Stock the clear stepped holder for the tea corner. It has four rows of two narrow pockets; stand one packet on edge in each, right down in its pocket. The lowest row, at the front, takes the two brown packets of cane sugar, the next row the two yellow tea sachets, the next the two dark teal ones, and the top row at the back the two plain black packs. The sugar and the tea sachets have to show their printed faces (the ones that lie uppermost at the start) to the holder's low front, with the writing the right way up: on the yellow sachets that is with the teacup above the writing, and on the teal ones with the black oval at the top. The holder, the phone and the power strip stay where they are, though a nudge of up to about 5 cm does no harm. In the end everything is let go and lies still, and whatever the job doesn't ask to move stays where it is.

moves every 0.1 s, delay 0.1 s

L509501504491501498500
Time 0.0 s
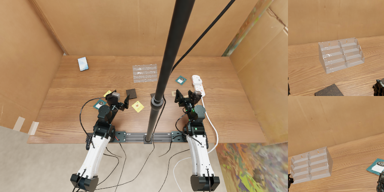C562 R563676356483499599592536516086 L468679356538504593593498462086

L518502508482503497500
L531503514468502495500
L539496520462498493500
L548500525454492493500
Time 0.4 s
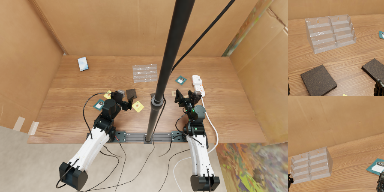C562 R563676356483499599592536516086 L477687356544532584590488458086

L551504529451486494500
L557502532451481496500
L562501533452479498500
L563500532456479501500
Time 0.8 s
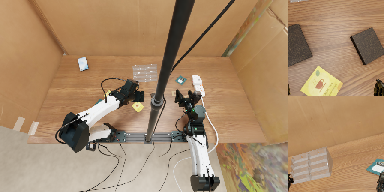C562 R563676356483499599592536516086 L493696360531582548595476479086

L565502530459480503500
L562504526464483503500
L560507524468485503500
L552510520473488503500
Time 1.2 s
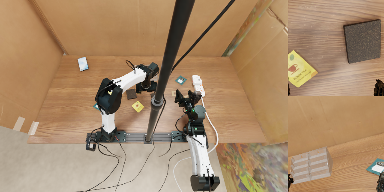C562 R563676356483499599592536516086 L511701367509600500599491509086

L548513518476490502500
L537520513484493500500
L528526511491495497500
L517523505496496497500
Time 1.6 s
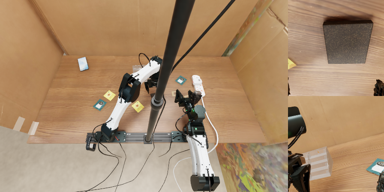C562 R563676356483499599592536516086 L521708371504598479599500517086

L511518502498497498500
L508510502500498498500
L505508499
L503508498
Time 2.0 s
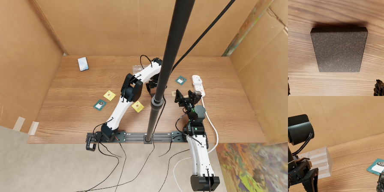C562 R563676356483499599592536516086 L524712372505597478598499519086

L504506498
L504507498
L503506498
L502504499
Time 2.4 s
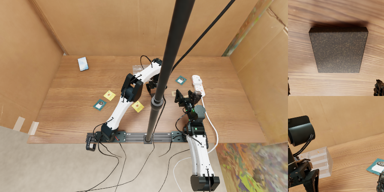C562 R563676356483499599592536516086 L524713371506597477598499519086

L500502499
hold
hold
hold
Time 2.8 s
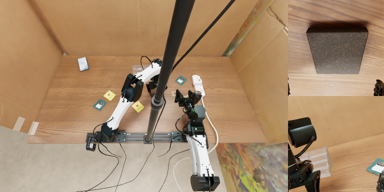C562 R563676356483499599592536516086 L525714371506597476598499520086

hold
L499511502499499500500
L499523504
L497533503498498501500
L495537501497498502500
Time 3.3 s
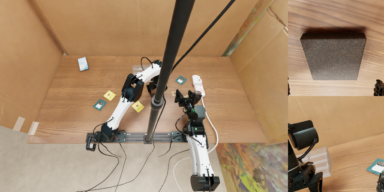C562 R563676356483499599592536516086 L526718372507597477598498520086

L495530499497498502500
L495522500
L496514501
L496511502
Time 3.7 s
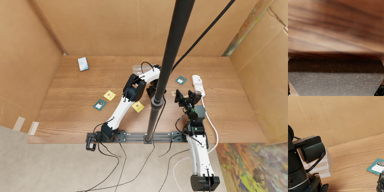C562 R563676356483499599592536516086 L525728371505597475598500521086

L496511502
L495512501
L495512502500500502475
L494512503501500503475
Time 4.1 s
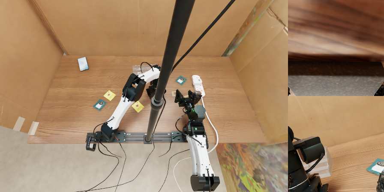C562 R563676356483499599592536516086 L526728371508596473597498523074

L494509503501501503487
L495506503502501503493
L496495503502501502493
L497484504503501502493
L497476504503501502490
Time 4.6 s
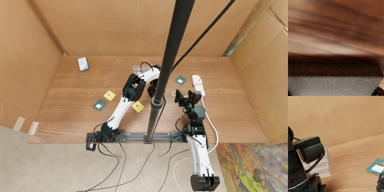C562 R563676356483499599592536516086 L525728371508596473597498523068

L499468506504501501490
L503471511506501499504
L504476511507501498500
L503481510506501499490
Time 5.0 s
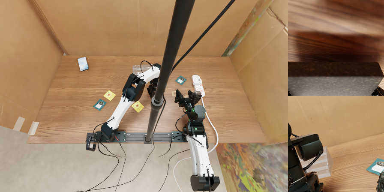C562 R563676356483499599592536516086 L525724370506596471597500523068

L502482509506501499490
L502482509506501499504
L502484509506501499500
L502484508506501498490
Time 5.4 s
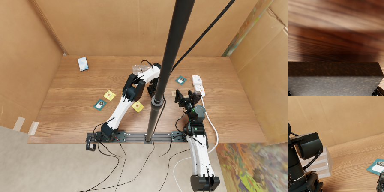C562 R563676356483499599592536516086 L525723371506596473598500522068

L502486506504501498490
L502488504503500498504
L502491503
L501494501501500499490
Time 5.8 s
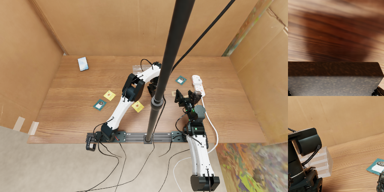C562 R563676356483499599592536516086 L525721372507597476598499522068

L500498500
L500500500500500500504
hold
L500500500500500500490
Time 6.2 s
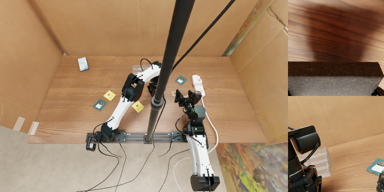C562 R563676356483499599592536516086 L525720372507597476598498522068

L496497506506501502490
L493493512512502503504
L489477527526505505500
L486464538536508508490
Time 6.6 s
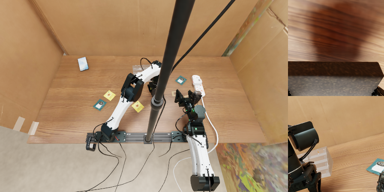C562 R563676356483499599592536516086 L525716377508599489598494520068

L481451550546508511490
L476444558550507514504
L469446559549504517500
L466451558547501520490
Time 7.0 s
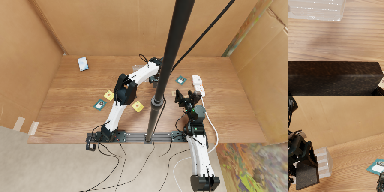C562 R563676356483499599592536516086 L526697395510592537599485509068

L468469542535499520490
L470484528524498520504
L476500514511498517500
L482508506504499513490
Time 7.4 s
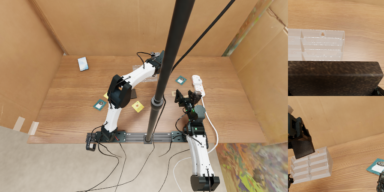C562 R563676356483499599592536516086 L521682410503570571600492504068

L487511502501499509490
L491512501500499506504
L492512501499499505500
L493512501499499504490
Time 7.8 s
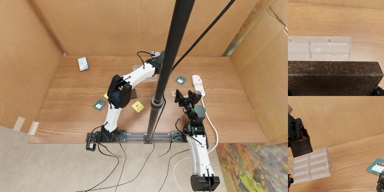C562 R563676356483499599592536516086 L519682411498568574600498504068

L494511500499499503490
L497509500499500502504
L498506500
L499503501500500501490
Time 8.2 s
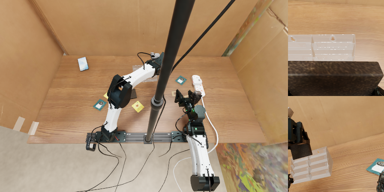C562 R563676356483499599592536516086 L518684411497568573600501504068

L499502501
L499502501500499500504
L500502500
L500502500499500500490
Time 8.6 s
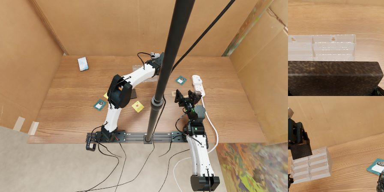C562 R563676356483499599592536516086 L518684411496568574600501504068

L500502500
L500502500499500500504
L500502500
L500502500500500500490
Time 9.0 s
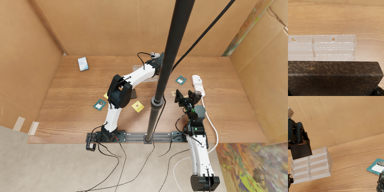C562 R563676356483499599592536516086 L518684411496568574600501504068

hold
L500502500500500500504
L498502507501499500500
L495502515503498500490
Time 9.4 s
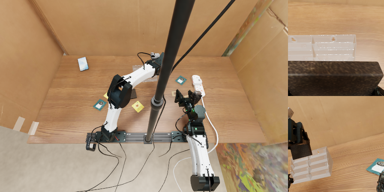C562 R563676356483499599592536516086 L518684411496568574600501504068

L493500530507498501490
L491501543511498503504
L491498553514498505500
L491490558517499505490
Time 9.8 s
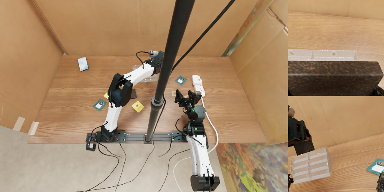C562 R563676356483499599592536516086 L516684420496561579600498507068

L492495548515500506490
L493505536511500507504
L498514519506501506500
L503518508503502504490
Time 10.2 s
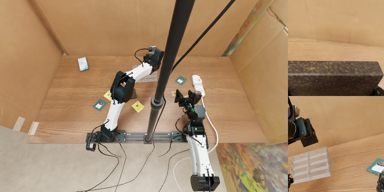C562 R563676356483499599592536516086 L514683435494547588600498508068

L502520502500501503490
L500525500498501504504
L501522500498501503500
L501519500498501503490
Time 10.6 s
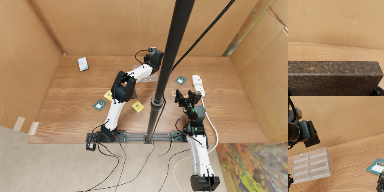C562 R563676356483499599592536516086 L514686437494544590600499507068

L501516500498501503490
L501513500498500503504
L501514500498500503500
L501513500498500502490
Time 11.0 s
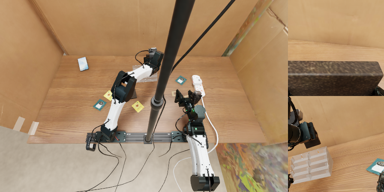C562 R563676356483499599592536516086 L514687437494544590600499507068

L501511500
L501505500499501501504
hold
L501501499500500500490
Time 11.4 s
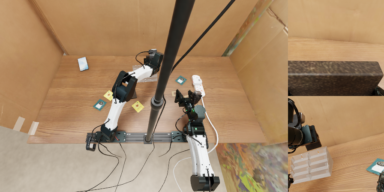C562 R563676356483499599592536516086 L514690437493545589600501507068

hold
L501504499500500500504
L502508499
L501511499500500500490
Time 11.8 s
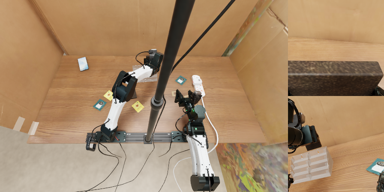C562 R563676356483499599592536516086 L514690437493545589600501507068

L501513499
L500512501500500500504
L500509502
L500507503500500500490
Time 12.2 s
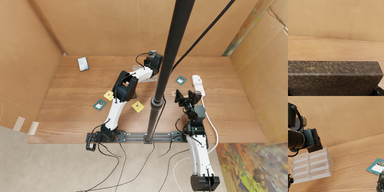C562 R563676356483499599592536516086 L514694437493545589600501507068

L500506503
L500505502500500500504
L500502502
L500500501500500500490
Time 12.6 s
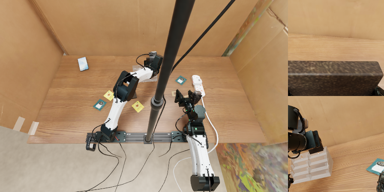C562 R563676356483499599592536516086 L515696437493545589600502507068

hold
L500499501500500500504
hold
L500499501500500500490
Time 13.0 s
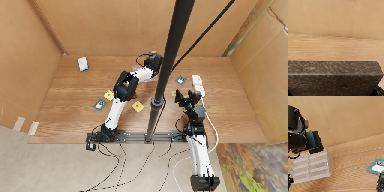C562 R563676356483499599592536516086 L515696437493545589600502507068

L500499501
L500498501500500500504
L500498501
L500497501501500500490
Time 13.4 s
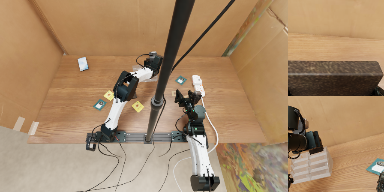C562 R563676356483499599592536516086 L515696437493545589600502507068

L500497502
L500498501500500499504
L499499502
L499500503501500498490
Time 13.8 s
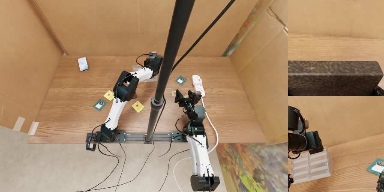C562 R563676356483499599592536516086 L515696437493545589600502507068

L498507501500500499490
L497514498499500499504
L497516496
L497517494497500500490
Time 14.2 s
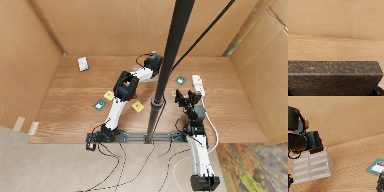C562 R563676356483499599592536516086 L515696438493544589600501507068

L497515495497500501518
L498512495497500501518
L499506498498500500512
L500501500500500499500
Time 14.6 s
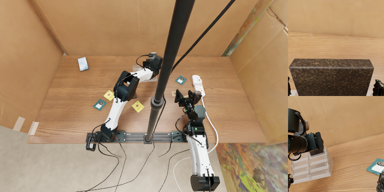C562 R563676356483499599592536516086 L514698437493545589600502507084

L502493487
L503486474
L500482459496500498500
L500469451495501496500
